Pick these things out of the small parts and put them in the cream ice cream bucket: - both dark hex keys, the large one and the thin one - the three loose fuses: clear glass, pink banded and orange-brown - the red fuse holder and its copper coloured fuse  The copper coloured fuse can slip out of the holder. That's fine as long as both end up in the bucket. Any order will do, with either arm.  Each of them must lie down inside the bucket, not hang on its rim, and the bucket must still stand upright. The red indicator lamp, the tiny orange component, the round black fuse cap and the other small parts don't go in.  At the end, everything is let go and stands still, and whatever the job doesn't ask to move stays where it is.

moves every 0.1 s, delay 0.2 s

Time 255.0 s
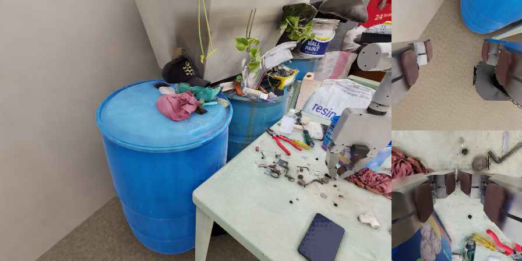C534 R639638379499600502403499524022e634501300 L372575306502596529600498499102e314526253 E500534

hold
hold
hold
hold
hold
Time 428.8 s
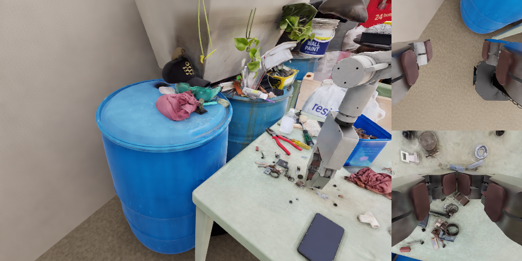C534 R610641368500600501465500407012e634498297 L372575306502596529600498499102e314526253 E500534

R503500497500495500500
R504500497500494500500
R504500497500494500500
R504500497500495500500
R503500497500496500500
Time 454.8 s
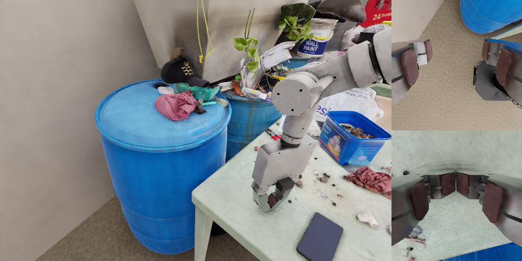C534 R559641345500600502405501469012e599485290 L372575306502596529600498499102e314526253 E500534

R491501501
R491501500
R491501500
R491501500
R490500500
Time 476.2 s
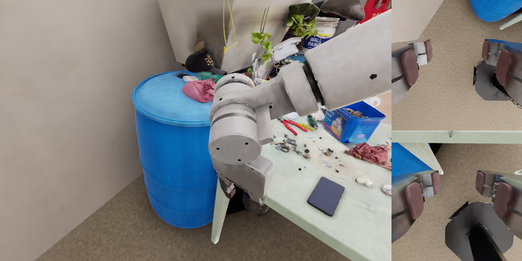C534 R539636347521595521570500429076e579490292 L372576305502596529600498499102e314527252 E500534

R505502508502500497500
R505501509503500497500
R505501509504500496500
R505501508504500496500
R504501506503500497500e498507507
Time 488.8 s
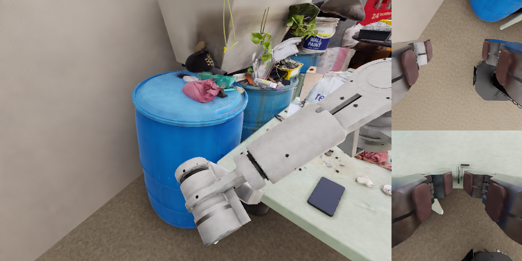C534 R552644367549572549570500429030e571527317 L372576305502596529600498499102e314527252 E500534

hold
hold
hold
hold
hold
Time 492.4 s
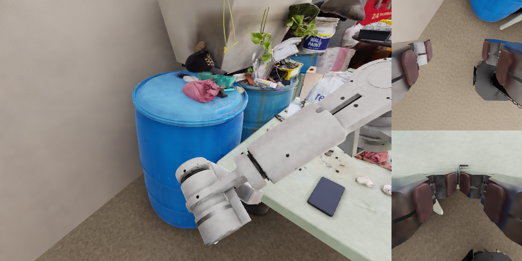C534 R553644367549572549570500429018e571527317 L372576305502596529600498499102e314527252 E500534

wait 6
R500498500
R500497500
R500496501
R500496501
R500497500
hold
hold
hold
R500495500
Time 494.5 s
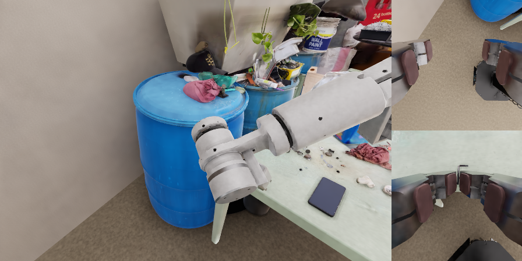C534 R554634366540582540571500429018e587518316 L372576305502596529600498500102e314527252 E500534

R544462497487502515500
R544463496487501515500e573483470
R544463496487502515500e557480464
R544461497487502514500
R542463497487502514500
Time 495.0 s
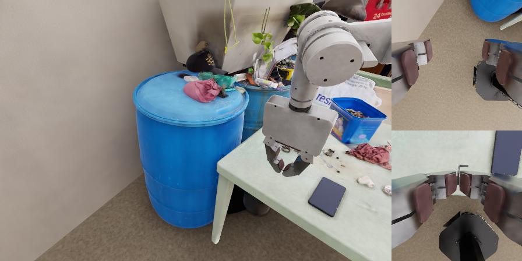C534 R576615363516597516571500430018e628504304 L372576305502596529600498499102e314527252 E500534

R541464496492502510500e522490477
R543463496497502505500e515486475
R525478498
R506494501
hold
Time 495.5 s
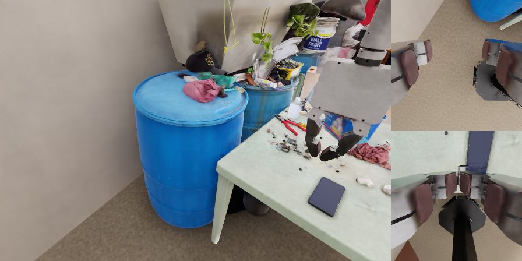C534 R598597360500600501570501429018e642499292 L372576305502596529600498499102e314527252 E500534

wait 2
B505500500
B510499500
B514498500
B518498500
B519497500
B520497500
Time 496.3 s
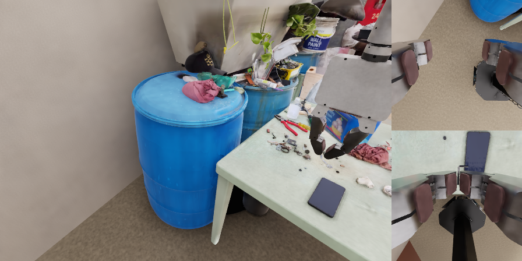C534 R599595359500600501569501428018e642498290 L372575305502596529600498499102e314526253 E500534

B520497500
B520497500
B520498500
B520498500
B520498500
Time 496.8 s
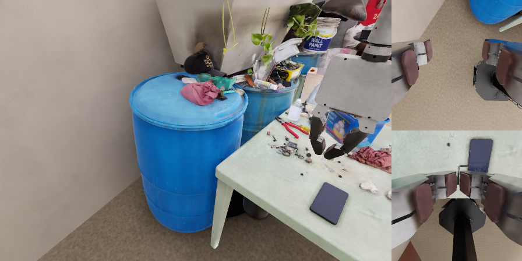C535 R599597359500600501569501428018e642499290 L372577305502596529600498499102e314528252 E500534

B520497500
B520497500
B520497500
B520497500
B520497500
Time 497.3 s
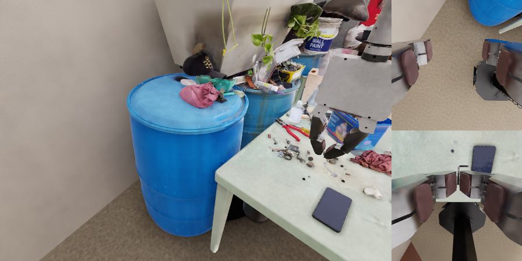C535 R597595360500600501570501429018e641497292 L371575304502596529600498500102e313526251 E500534

B520497500
B520497500
B520498500
B520498500
B520498500
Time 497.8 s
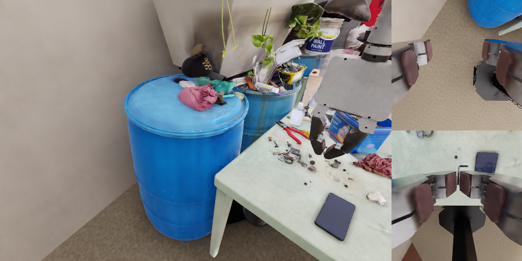C534 R602592360500600501570501429018e646494291 L376572302501596529600498501102e319523248 E500534

B520497500
B520497500
B520497500
B520497500
B520497500
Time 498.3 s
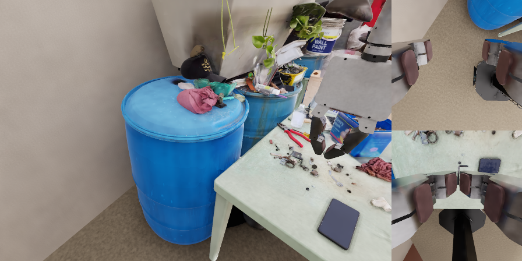C534 R600596360500600501570501428018e643498291 L373576304502596529600498500102e315527251 E500534

B520497500
B520497500
B520498500
B520498500
B520498500
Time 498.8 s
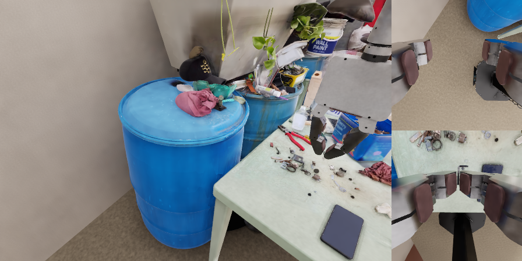C534 R600596359500600501571501429018e645498291 L374576301501596529600498501102e317527246 E500534

B520497500
B520497500
B520497500
B520497500
B520497500
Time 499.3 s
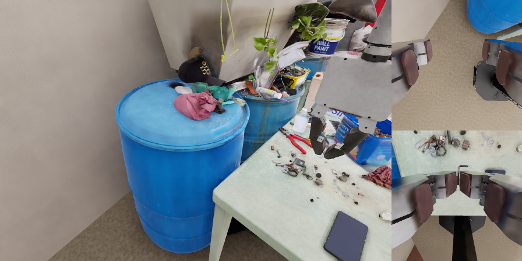C534 R599595359500600501569501428018e643498290 L372576305502596529600498499102e314527252 E500534

B519497500
B519497500
B519498500
B520498500
B520498500
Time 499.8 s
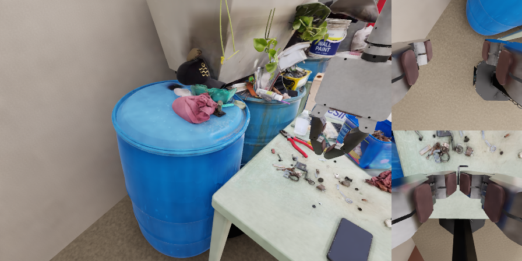C534 R600598364500600501570501429018e644500296 L373578307501596529600498500102e316529253 E500534

B520497500
B520497500
B520497500
B520497500
B520497500
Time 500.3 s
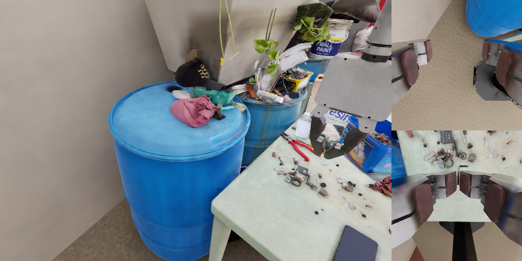C534 R602593363500600501570501429018e646495294 L375573306502596529600498500102e318524252 E500534

B520497500
B520497500
B520498500
B520498500
B520498500
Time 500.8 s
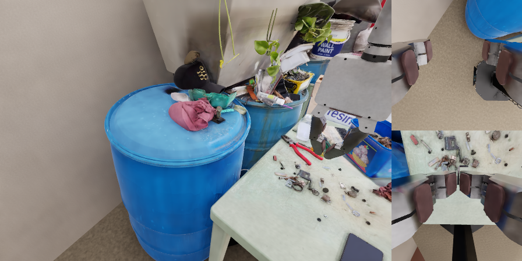C534 R600595361500600501570501429018e644498293 L373575304502596529600498500102e316526251 E500534

B520497500
B520497500
B520497500
B520497500
B520497500
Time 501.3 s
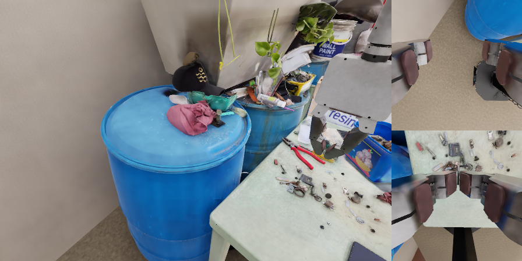C534 R599594360500600501570501429018e643496292 L373574304502596529600498500102e315525250 E500534

B520497500
B520497500
B515498500
B510499500
B505500500
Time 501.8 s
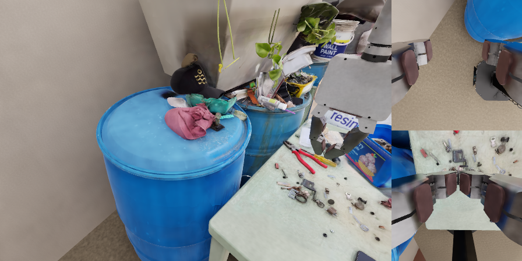C533 R599594360500600501570501428018e643497291 L372575305502596529600498499102e314526252 E500534

hold
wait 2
R504498499500500499500e500498498
R516493498501502497500e501494491
R532487495502505495500e504488482
R547479491503507493500e506483472
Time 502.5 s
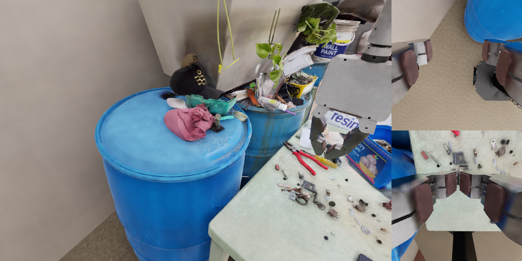C534 R598598356501600501570500428018e641500286 L370579299502596529600498500102e313530246 E500534

R560472486504510492500e508479463
R570468479504512491500e509478455
R577465470504514492500e510479448
R581463461504516493500e512482442
R583465452504518494500e513487437
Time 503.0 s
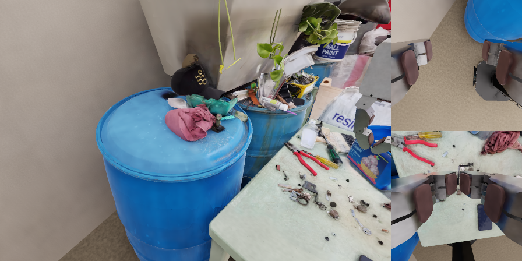C534 R627586348515599505556496417018e644491269 L370579300502596529600498500102e313530246 E500534

R581470442504520495500e514492434
R575477434504520498500e514499432
R567486429503520501500e515506432
R559495426503519503500e515512436
R548505427503518505500e515518439
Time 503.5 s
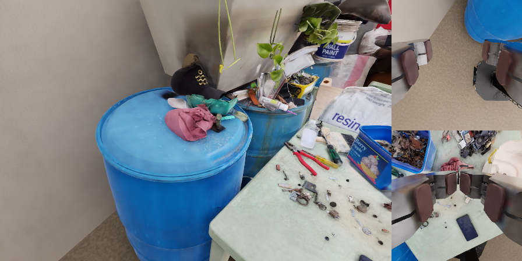C534 R669571318525597504524498403018e650487237 L370579300502596529600498500102e313530246 E500534

R536513433502516507500e515522447
R527520437501515509500e514525453
R519524445501513509500e513527459
R512525454501510509500e512527464
R506524464501508509500e510525471
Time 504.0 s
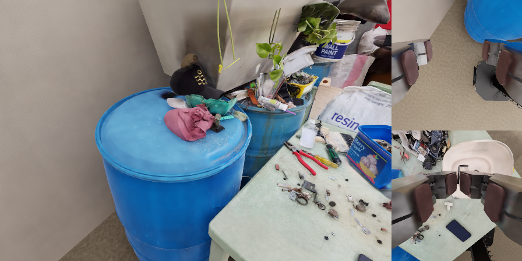C534 R690577282514599500494501400018e658497209 L370579300502596529600498500102e313530246 E500534

R502521473501506507500e508521478
R500516482501503505500e505516484
R500510489501502503500e503510491
R500504496e502504497
hold
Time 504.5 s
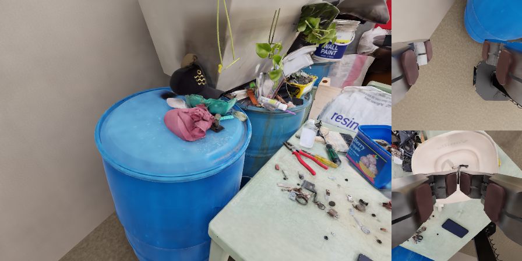C534 R692587267502600501482501402018e662507196 L370579300502596529600498500102e313530246 E500534

hold
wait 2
R502505501e500499501
R506520506499500499500e499499501
R510539509499500497500e497498501
R511556508499500497500e496498499
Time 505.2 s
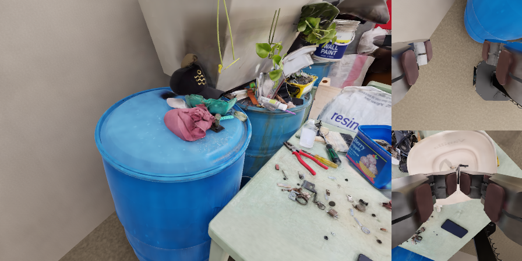C534 R693590266501600501481501402018e662508195 L370579300502596529600498500102e313530246 E500534

R507567504e496498499
R500575498e496499499
R493574492499499501500e497499499
R486566489499499503500e498500499
R484552489500500503500e498500499
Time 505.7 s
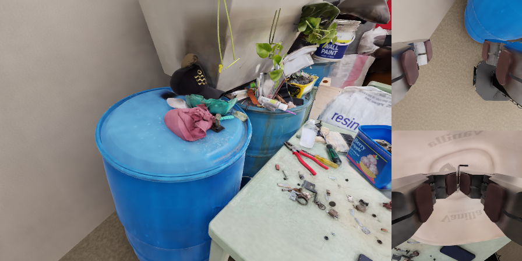C534 R695623270504600500482501402018e660507195 L370579300502596529600498500102e313530246 E500534

R489531492e498500498
R496511496e499500499
R499502499
hold
hold
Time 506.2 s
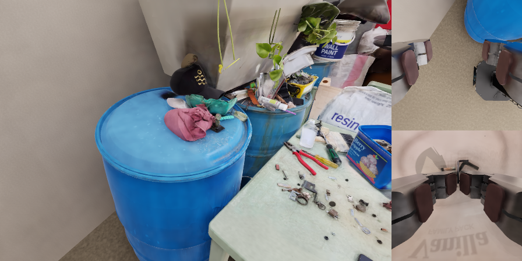C534 R690641266500600500482500402018e659507194 L370579300502596529600498500102e313530246 E500534

hold
R500500500501500501513
R500499500501500502513
R500496500500500501523
R501494500500500500518
R500481500500494500508
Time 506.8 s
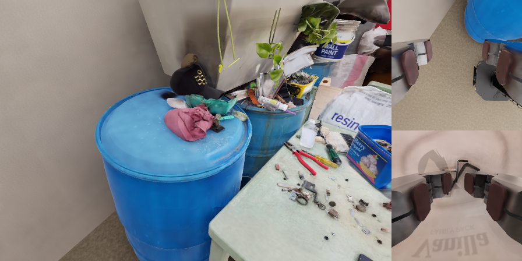C534 R691641267500600501482501402038e659508193 L370579300502596529600498500102e313530246 E500534

R500469500500488500500
R500460502501493501500
R500455502
R501453502501500500512e487485503
R501453501501500500512e486484504
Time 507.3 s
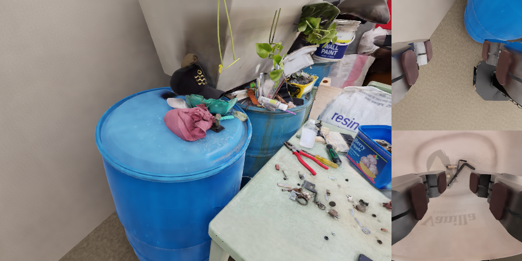C534 R690627266500600501492501400052e657506193 L370579300502596529600498500102e313530246 E500534

R501453500500500500515
R500453501500500500510
R490461512
R480468522
R476471524
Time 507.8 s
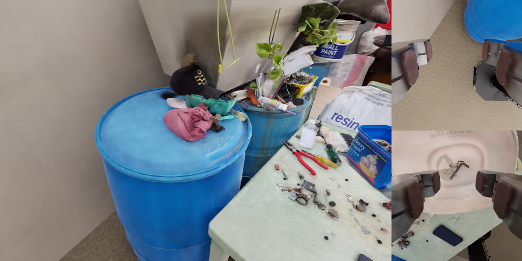C534 R690603267500600500492500400075e651498196 L370579300502596529600498500102e313530246 E500534

R477471525
R477471525
R477470525
R486482514
R497496503
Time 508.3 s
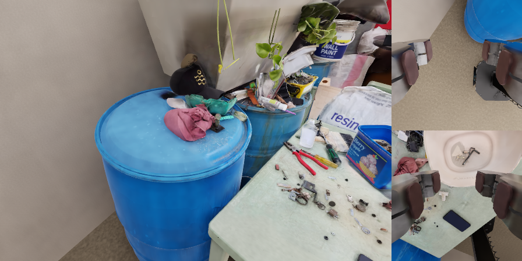C534 R678587280500600501492501400075e644489206 L370579300502596529600498500102e313530246 E500534

hold
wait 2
R499501505e500500501
R496509520500500498500e499496513
R491521539500501495500e496491527
R482534553499501495500e494489540
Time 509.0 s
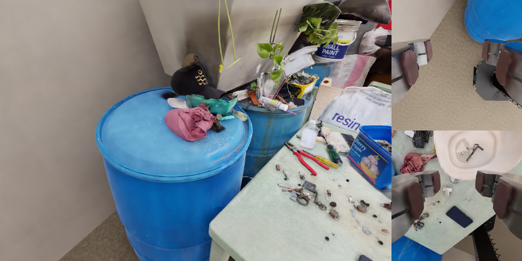C534 R676585284501600501491501400075e642486212 L370579300502596529600498500102e313530246 E500534

R472546561499500495500e494490552
R459557562500500497500e493493558
R448563555e493497559
R438569546499499502500e494502562
R432569534499499504500e494506558
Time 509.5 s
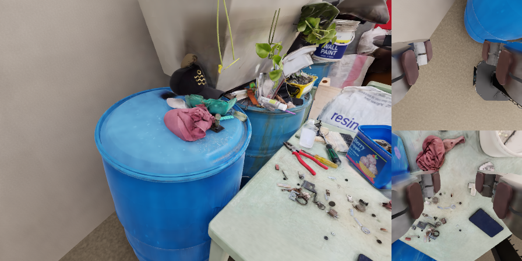C534 R660607316508600502489503401075e639482234 L370579300502596529600498500102e313530246 E500534

R436561520499500505500e495508549
R448547510498500505500e496509538
R467528503498500504500e498506523
R489510500e499502507
R499501501
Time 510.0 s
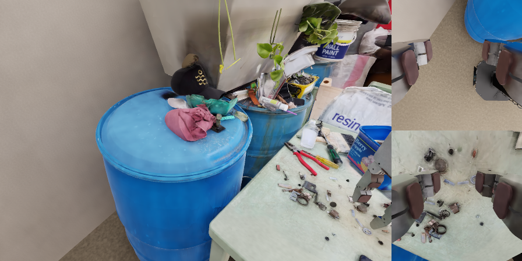C534 R630637330501600501488501401075e637484259 L370579300502596529600498500102e313530246 E500534

hold
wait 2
R499503502501500500484
R498506503501499500484
R498506502
R498505502
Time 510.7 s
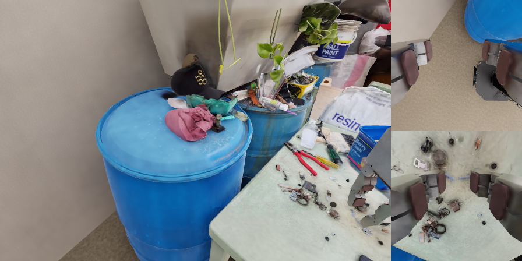C534 R628639331500600501489501401055e637485261 L370579300502596529600498500102e313530246 E500534

R498504502500500500481
R498504503500500500483
R498504503e492499505
R498503502e492499505
hold
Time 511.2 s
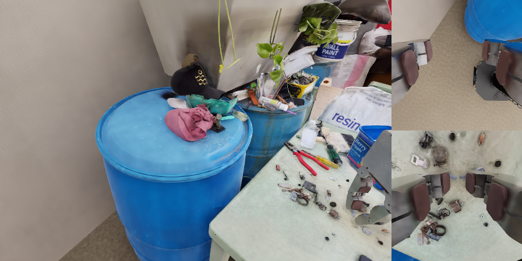C534 R627642332500600501489501401040e636485264 L370579300502596529600498500102e313530246 E500534

R500501501500500500485
R500502500500500500485
R500503500500500500487
R500503500500500500491
R501503500
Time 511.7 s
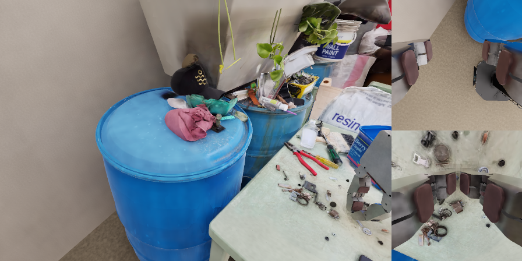C534 R627642333500600501490501401018e634485265 L370579300502596529600498500102e313530246 E500534

R501502500500500500505
R500502500
hold
R500502500
R500502500
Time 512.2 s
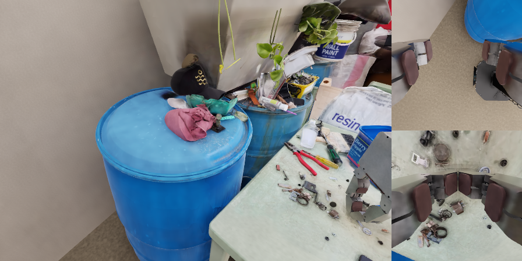C534 R627644333500600501490501401013e634485266 L370579300502596529600498500102e313530246 E500534

R500503500
R500503500
R501502500
hold
R500501500
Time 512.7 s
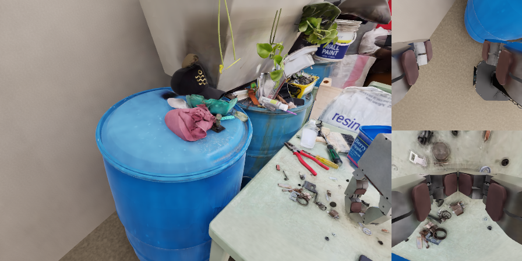C534 R626645333500600501490501401012e634486267 L370579300502596529600498500102e313530246 E500534

R500502500
hold
R500501500
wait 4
R500501502
R500501505500501500500
R499500505
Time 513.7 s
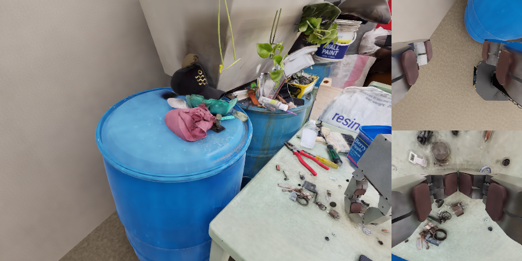C534 R626646333500600501489501401013e633486267 L370579300502596529600498500102e313530246 E500534

R499500503
R500500504
R500501504
R500501504500501500500
R500500503
